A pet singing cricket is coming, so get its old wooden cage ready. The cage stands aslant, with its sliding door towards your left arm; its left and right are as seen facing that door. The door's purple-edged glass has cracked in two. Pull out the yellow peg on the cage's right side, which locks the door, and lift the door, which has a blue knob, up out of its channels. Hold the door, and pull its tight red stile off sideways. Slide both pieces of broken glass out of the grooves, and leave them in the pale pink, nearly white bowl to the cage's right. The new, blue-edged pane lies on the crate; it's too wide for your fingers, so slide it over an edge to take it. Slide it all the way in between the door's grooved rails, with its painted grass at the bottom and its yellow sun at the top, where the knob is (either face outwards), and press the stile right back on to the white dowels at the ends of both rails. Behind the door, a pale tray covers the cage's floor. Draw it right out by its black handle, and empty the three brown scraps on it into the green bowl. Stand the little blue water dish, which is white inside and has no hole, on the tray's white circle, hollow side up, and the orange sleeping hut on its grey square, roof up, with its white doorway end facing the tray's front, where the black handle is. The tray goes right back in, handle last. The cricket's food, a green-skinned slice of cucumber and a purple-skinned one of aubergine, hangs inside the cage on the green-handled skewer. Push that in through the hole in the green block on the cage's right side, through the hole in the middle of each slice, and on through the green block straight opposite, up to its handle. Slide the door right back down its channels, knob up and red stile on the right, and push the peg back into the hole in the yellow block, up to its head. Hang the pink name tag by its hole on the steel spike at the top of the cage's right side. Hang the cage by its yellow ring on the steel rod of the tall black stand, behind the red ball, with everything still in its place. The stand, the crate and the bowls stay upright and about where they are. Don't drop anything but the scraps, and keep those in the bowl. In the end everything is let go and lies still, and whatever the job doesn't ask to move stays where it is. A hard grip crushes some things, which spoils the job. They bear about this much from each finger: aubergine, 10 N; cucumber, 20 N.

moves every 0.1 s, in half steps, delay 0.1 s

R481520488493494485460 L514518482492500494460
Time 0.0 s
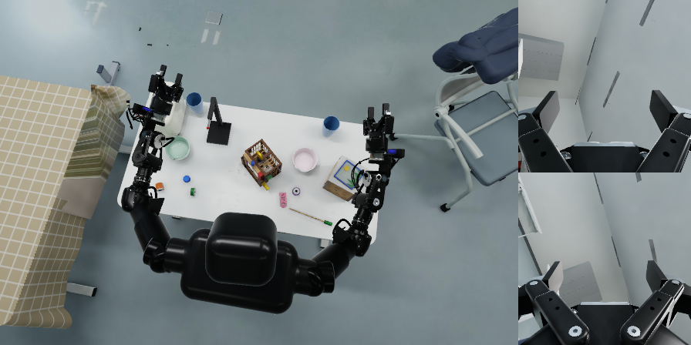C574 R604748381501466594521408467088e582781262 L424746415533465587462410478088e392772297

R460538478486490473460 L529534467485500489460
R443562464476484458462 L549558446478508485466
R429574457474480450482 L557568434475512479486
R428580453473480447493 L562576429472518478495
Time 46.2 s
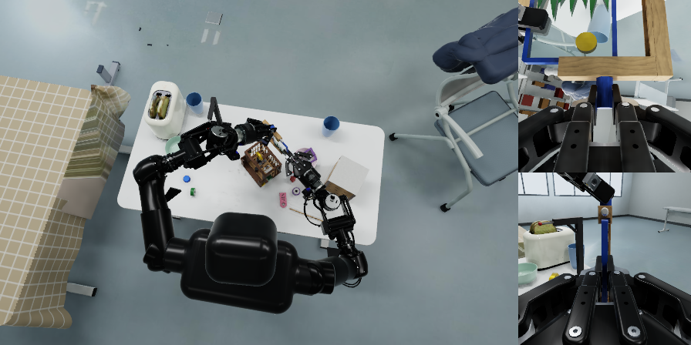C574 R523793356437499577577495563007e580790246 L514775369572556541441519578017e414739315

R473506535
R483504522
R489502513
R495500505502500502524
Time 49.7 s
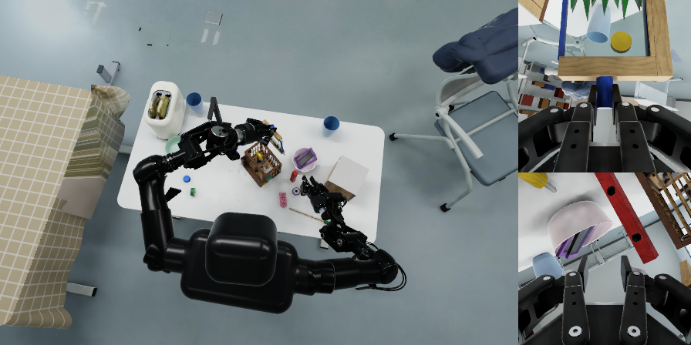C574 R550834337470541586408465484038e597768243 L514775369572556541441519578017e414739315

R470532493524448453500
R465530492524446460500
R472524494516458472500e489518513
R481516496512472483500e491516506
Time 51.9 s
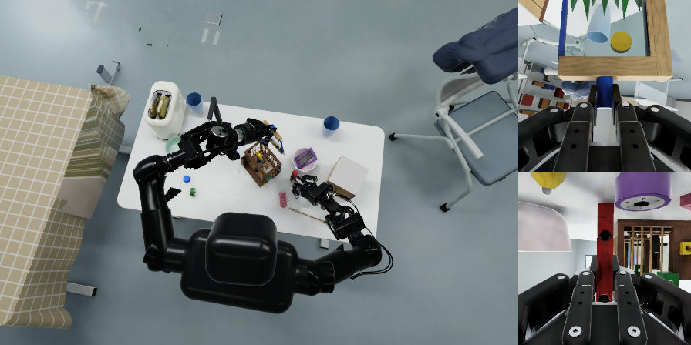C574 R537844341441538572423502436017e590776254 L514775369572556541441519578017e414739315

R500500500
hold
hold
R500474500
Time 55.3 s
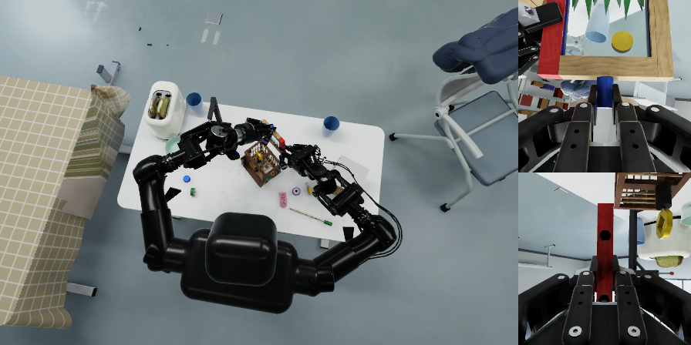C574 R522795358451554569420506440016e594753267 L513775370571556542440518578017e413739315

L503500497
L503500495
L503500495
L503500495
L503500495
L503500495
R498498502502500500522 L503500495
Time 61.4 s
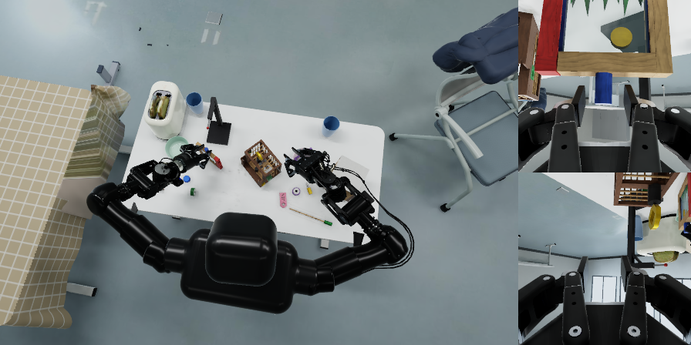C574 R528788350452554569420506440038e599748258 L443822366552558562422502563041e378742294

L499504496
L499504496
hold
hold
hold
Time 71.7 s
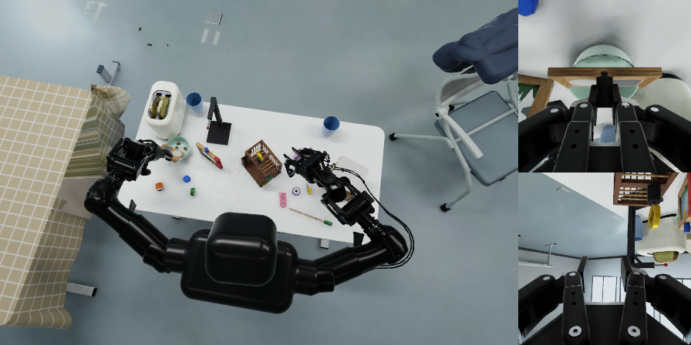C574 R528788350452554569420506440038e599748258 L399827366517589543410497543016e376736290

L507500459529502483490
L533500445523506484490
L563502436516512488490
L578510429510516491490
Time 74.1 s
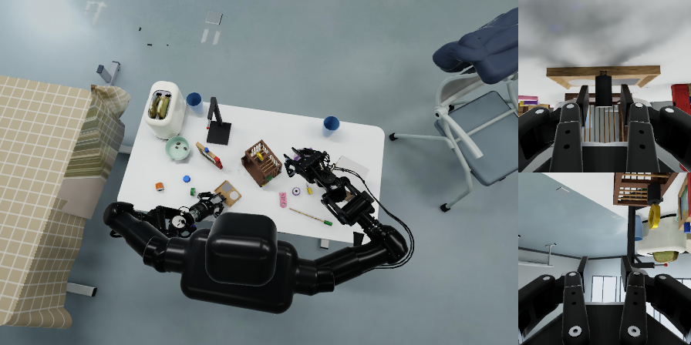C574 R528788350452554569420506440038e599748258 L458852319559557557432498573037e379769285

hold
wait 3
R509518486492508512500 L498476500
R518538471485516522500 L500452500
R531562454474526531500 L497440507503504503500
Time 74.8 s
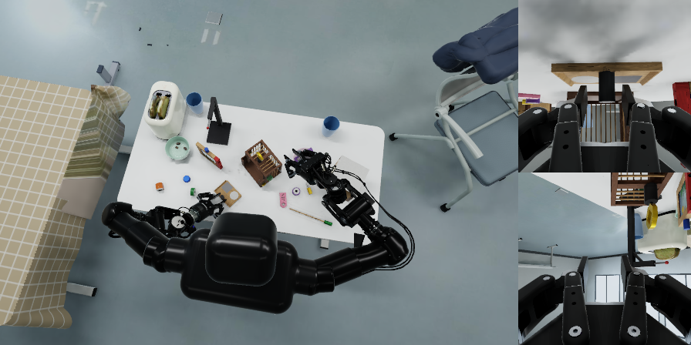C574 R530792347451553569417496444038e600748255 L458847318559558556432499573037e377766285

R534570443470534538500 L495442507506510507500
R539580438465538537500 L482458512516528517510e474450485
R541582435461540536500 L473474514525546527510e476446485
R540582433460542532500 L454488523531550538506
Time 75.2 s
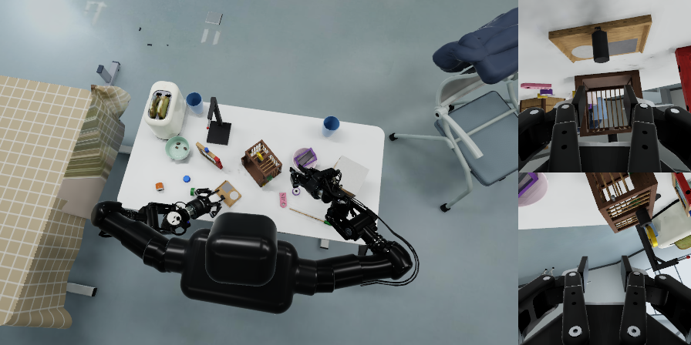C574 R538808333455558568412458478038e602750244 L455839319564560548455480587046e373755284

R540582433460544530500 L453490527536552541500
R535576437459542528500 L455492527538552543500
R534572441460540523500 L455492527538552543500
R525554457471528515500 L455494527538550543500
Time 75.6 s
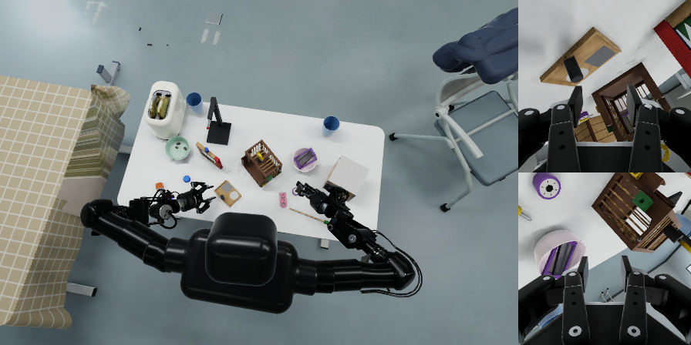C574 R544822323462567564420441515038e603750239 L447838322563567540496451587047e371747283

R518538469479518509500 L455496527541548544500
R511518487491510504500 L456500524541546544500
R505508495 L456500524540546542500
L456502524540548542500
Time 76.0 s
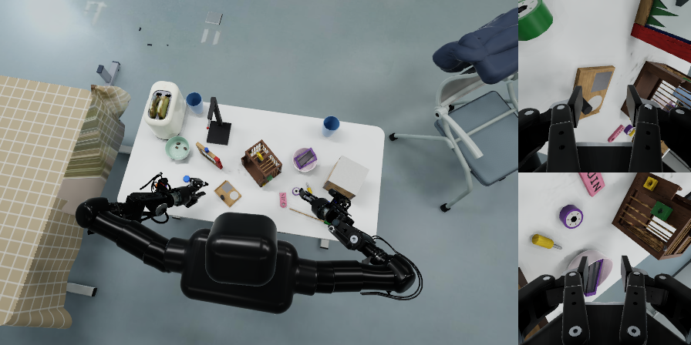C574 R546826319464571560425440526038e603750237 L437839326554574540549434557047e371742283

L456502524541548544500
L458504524538548543500
L458504524538548541500
L456506524540550540500
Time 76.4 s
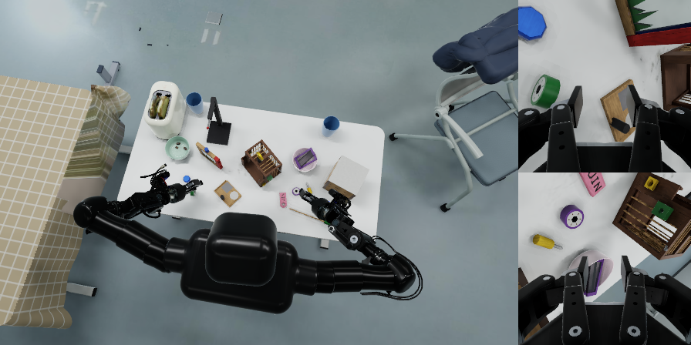C574 R546827319464571560425440527038e603750237 L428841331545578544582445512047e371740283

L456508522540550540500
L455510520539552536500
L459512520538554532500
L459516520537558528500
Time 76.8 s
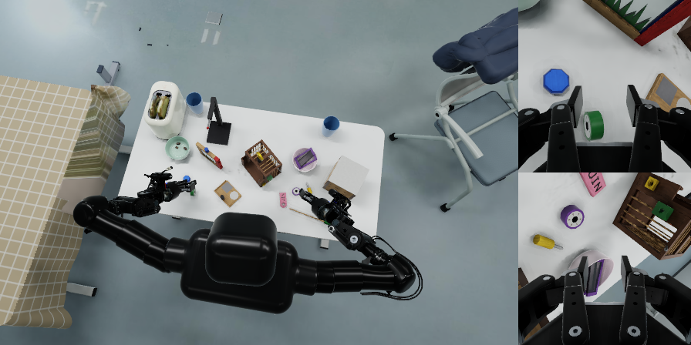C574 R546827319464571560425440527038e603750237 L420842335544576549590468469047e372740284

L461518517535560527500
L460522515532560522500e504526507
L466520514528560514500e507534511
L469520509519542510500
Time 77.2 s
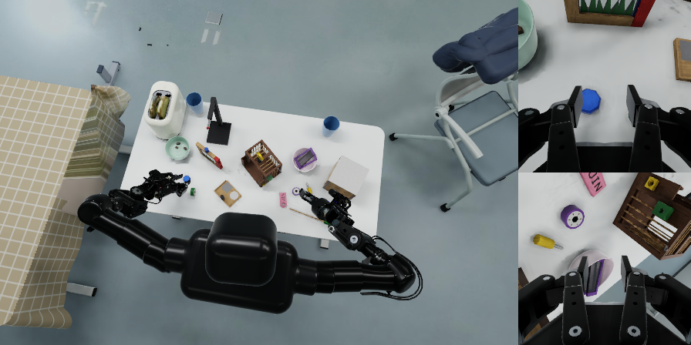C574 R546827319464571560425440527038e603750237 L412846339555571544566495425047e373744286

L479516507512530508500
L492508502505516505500
L496504501
hold
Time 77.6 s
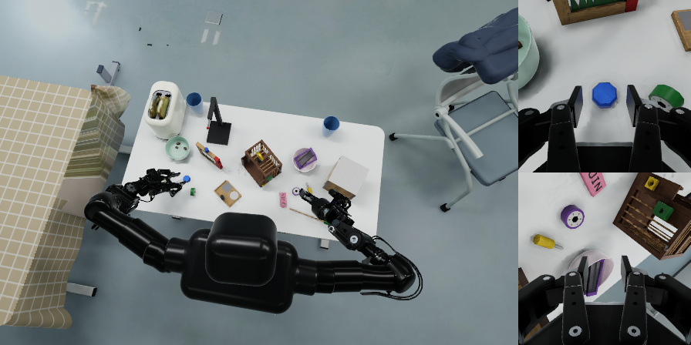C574 R546827319464571560425440527038e603750237 L410848340557571541558499419047e374747288

hold
hold
L509520504
L514540509
L516544507
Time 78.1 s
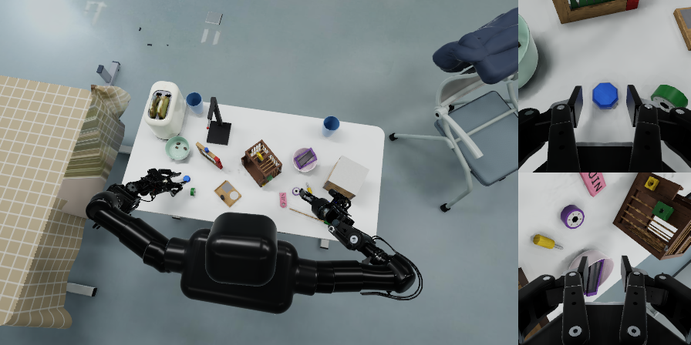C574 R546827319464571560425440527038e603750237 L411851341557571541558500419047e375749289

L512536508
L507524505
L507514503e501520494
L502506502500500498487e495514489
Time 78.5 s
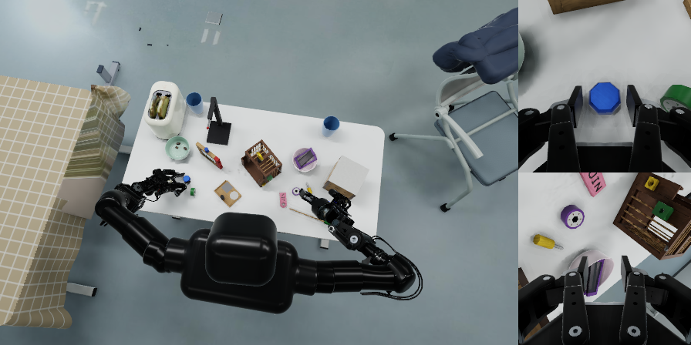C574 R546827319464571560425440527038e603750237 L413856343557571541558500418047e377755291

L498504498500500498487
L497504497500500500477
L502500498500500500484
L502500498500500500488
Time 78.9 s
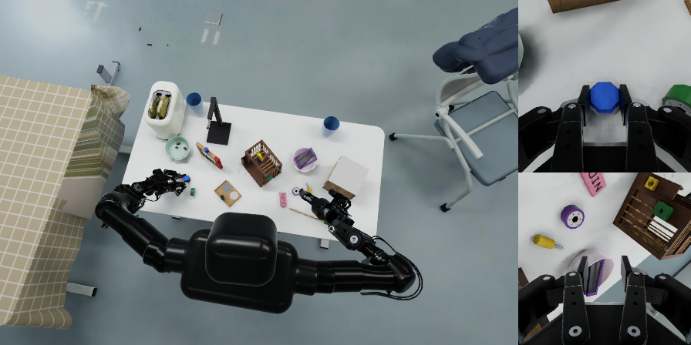C574 R546827319464571560425440527038e603750237 L413857343558571541558499419032e377756290

L500500498500500500488
L498500500500500500488
hold
hold
hold
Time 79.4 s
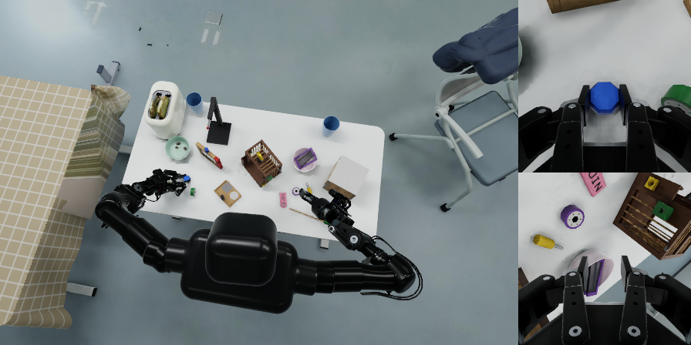C574 R546827319464571560425440527038e603750237 L413857342558571540558499418032e376754289

hold
L502476500498498500490
L504450499
L533448501485484495490
L560464494469468491490
L593472485456458487490
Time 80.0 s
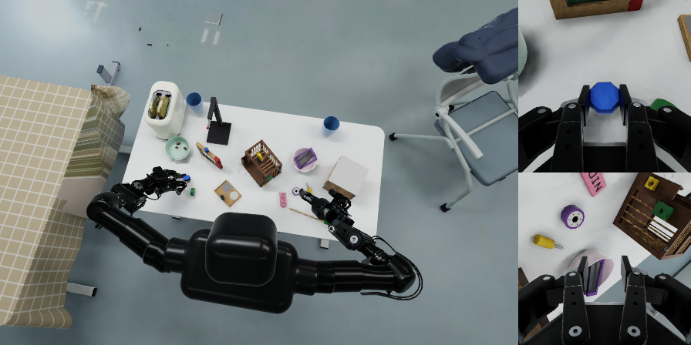C574 R546827319464571560425440527038e603750237 L420849340553576537572483432032e375748289

L604478480449452485490
L613480474449452483490
L612486470447454485490
L614488468445454486490
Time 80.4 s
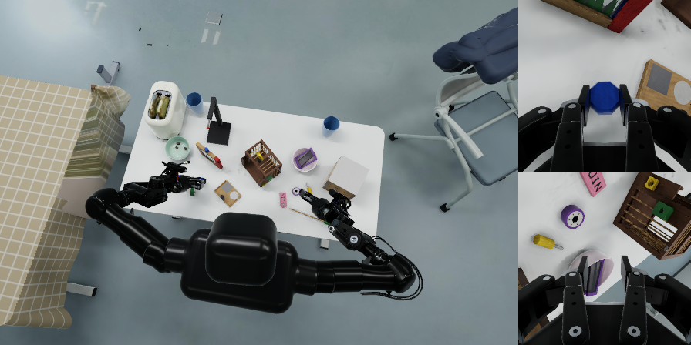C574 R546827319464571560425440527038e603750237 L441847334548584525587456478032e378748293

L612490468447454485490
L611494464447454485490e536540533
L608496463447452485490e542544531
L608498461445450486490
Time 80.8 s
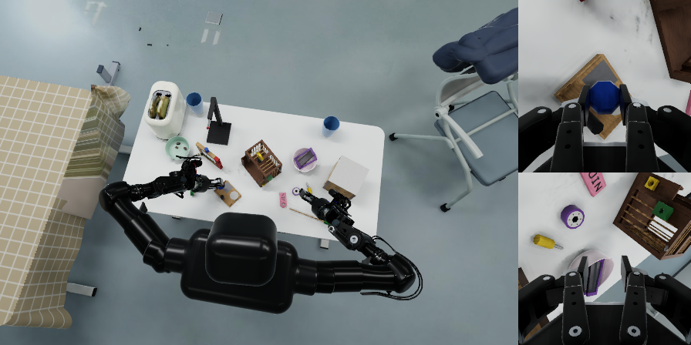C574 R546827319464571560425440527038e603750237 L463845327551586509580449531032e386754300

L604500462446452488490
L606502461447452485490
L605504458447450485490
L602508454445450486490e557544516
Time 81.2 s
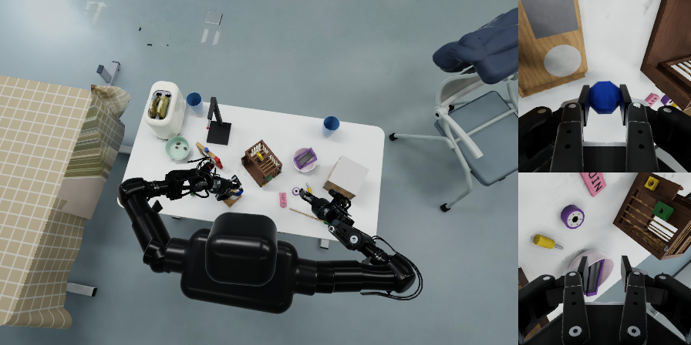C574 R546827319464571560425440527038e603750237 L482845320557582498559461571032e395763304

L602508452444450486490e558546509
L597512455448454489490
L596512452450454487490
L567520460465468490490
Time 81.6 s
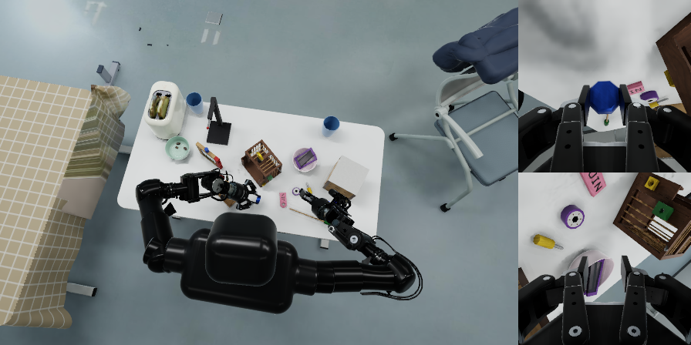C574 R546827319464571560425440527038e603750237 L503847310568573489523493597032e405774304

L541526474478480495490
L518532490489490498490
L509536494
L502528498
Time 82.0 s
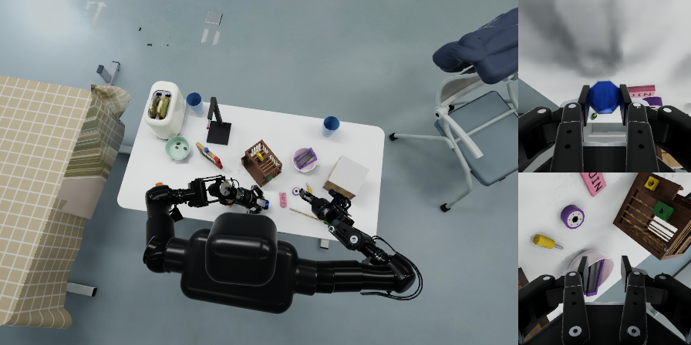C574 R546827319464571560425440527038e603750237 L507853309570571489516499599032e409780301

L501518496
L502506498500500500516
L502502498500500500516
L502502498500500500512e504494507
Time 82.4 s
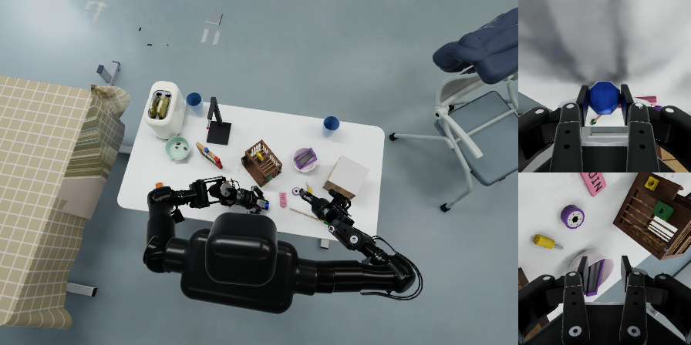C574 R546827319464571560425440527038e603750237 L507855308570571489515500599046e410781301

Le504492507
hold
hold
hold
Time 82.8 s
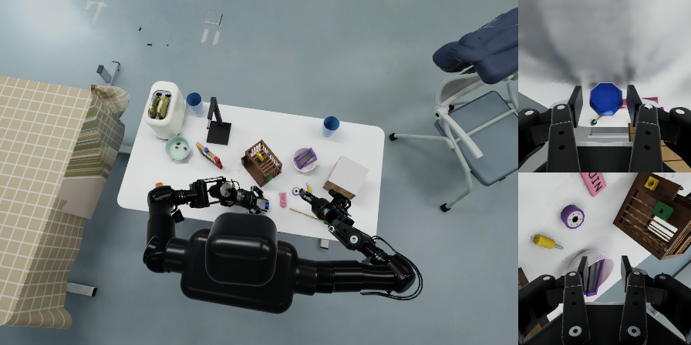C574 R546827319464571560425440527038e603750237 L507855308570571489516500599047e411780301

hold
hold
hold
hold
R485508497505482493510 L502474500
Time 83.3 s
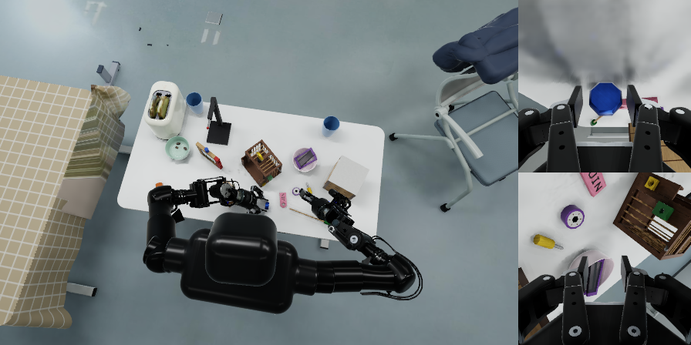C574 R546827319464571560425440527038e603750238 L507855308570571489516500599047e410779302

R472516492511462487510 L502450500
R455522490518442481506 L491440504500498500500
R445528486521430477500 L481444506498494498500
R442530487521428477500 L445460511493480497500
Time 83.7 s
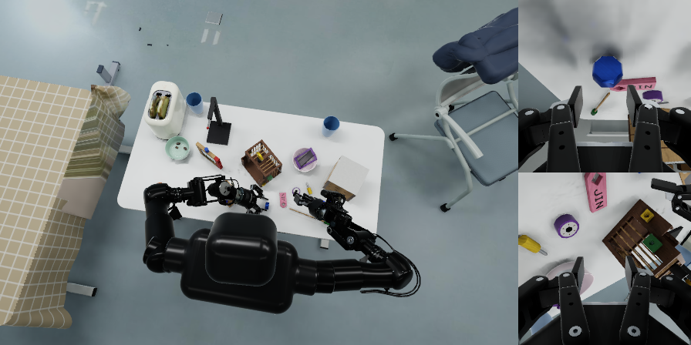C574 R537833315450571550414454480047e602754242 L505843309571570491512502599047e402776300

R442530489521428477500 L413472516489466498500
R442530489523426476500 L386488514484458502500
R442530489524426478500 L384490512484458500500
R442530487521426477500 L380494513484456502500
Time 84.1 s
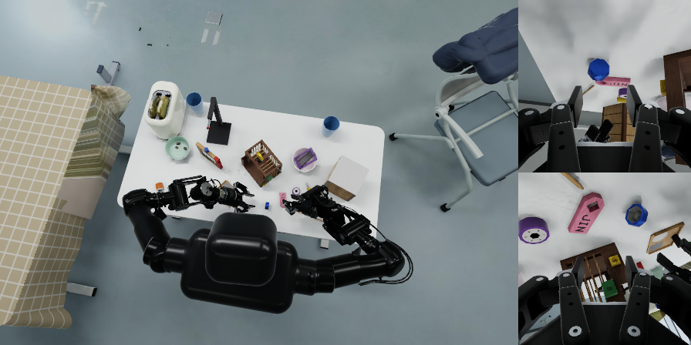C574 R527839313441573534429473435047e599759251 L487839312573569502487511599047e388771293

R440528487521426477500 L380496513484454504500
R442526489523428476500 L382498513486454503500
R444526490522432479500 L381500511487454505500
R457518493515448484500 L379502511487454507500
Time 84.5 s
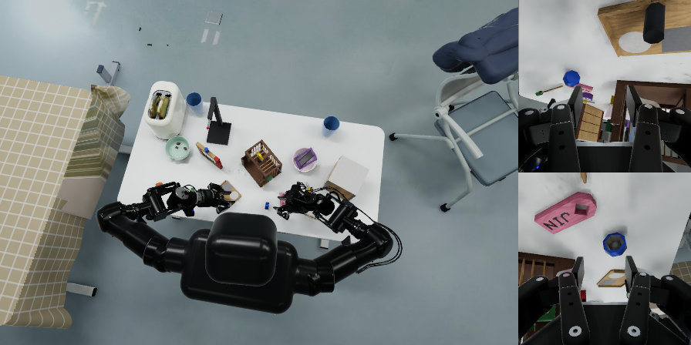C574 R515845309442580515470496405047e593762264 L464838316568571519455520587047e373762280

R470512496512464489500 L379502511489454507500
R485504499507482494500e484478537 L379504511490452509500
R494500499e490472527 L381504509488452511500
R503498503 L381504509488454511500
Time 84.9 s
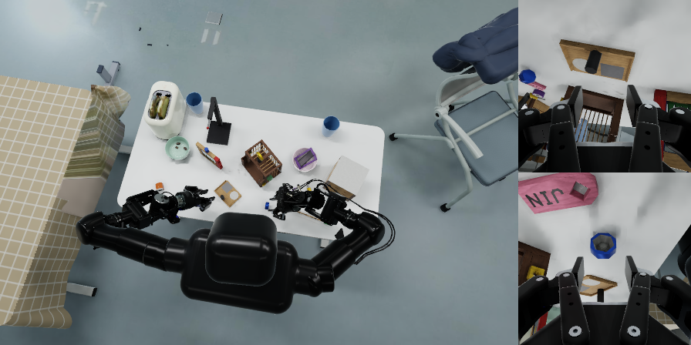C574 R511847309444582510485502401047e589761272 L441838319555576535427523564047e367750271

L381504511489454513500
L382506513489454515500
Re494478518 L384504512491454514500
Re492474520 L382506513491454514500
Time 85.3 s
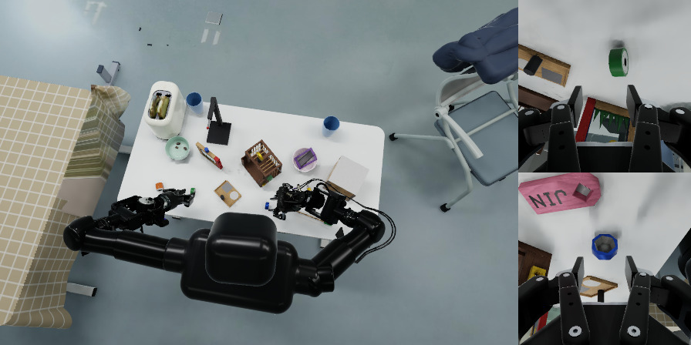C574 R511847309443582510485501401047e588759274 L417839323534583545408520533047e365740267

L382510513491454516500
L382510515492454518500
L384512512489456517500
L390512513491458516500
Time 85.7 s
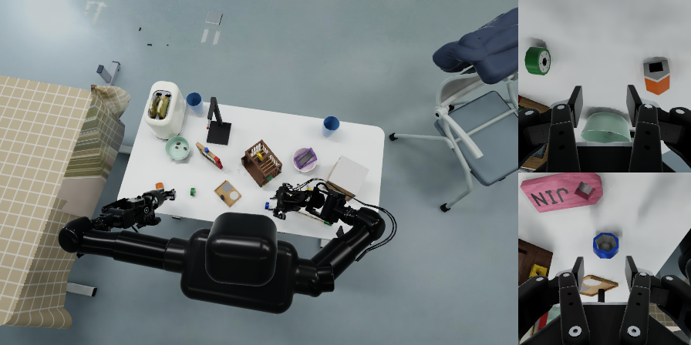C574 R512847309444582509486502401047e588756276 L393842325509589545401510499047e365737266

Re493482514 L395510516494460518500
Re493482514 L425510513494470512500
L449508512495480507500
L477504507499490504500
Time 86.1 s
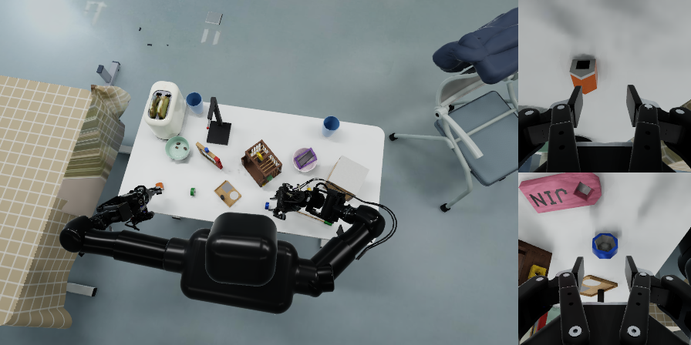C574 R512847309444582510486502401047e587754277 L376844328490591541403500476047e365738266

L495500503
hold
hold
hold
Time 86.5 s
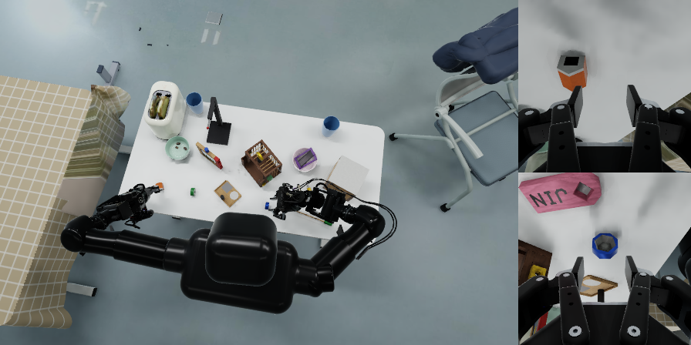C574 R512847309444582510486502401047e587754277 L375844328489590541403500474047e365739266

hold
hold
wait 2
R492522502500502500500
R486542501500506500500
